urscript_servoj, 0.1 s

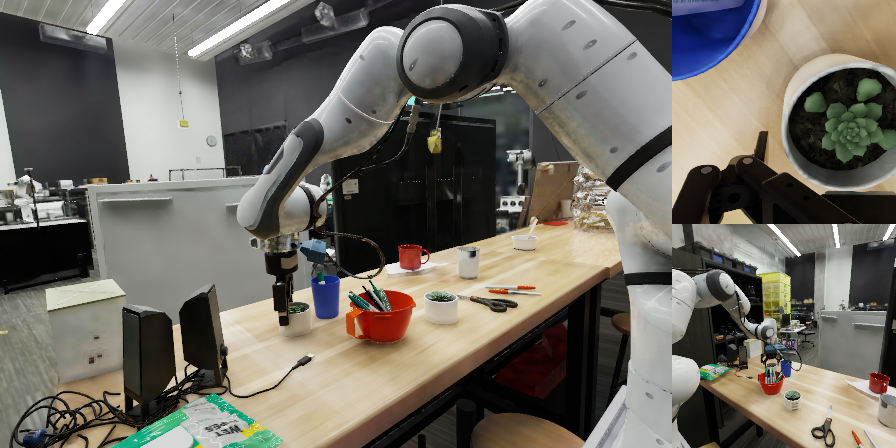R joints 32 35 -22 -100 16 134 -48, 650 144 32, 0 -2 -100, -77 64 -2, 87. Camera -23 545 351, 76 -64 -13, -65 -76 -5
servoj([0.5586, 0.6087, -0.3818, -1.7396, 0.2721, 2.3350, -0.8342])
rq_move(1)

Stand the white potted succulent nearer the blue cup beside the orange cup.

servoj([0.5571, 0.5531, -0.3804, -1.8174, 0.2833, 2.3626, -0.8554])
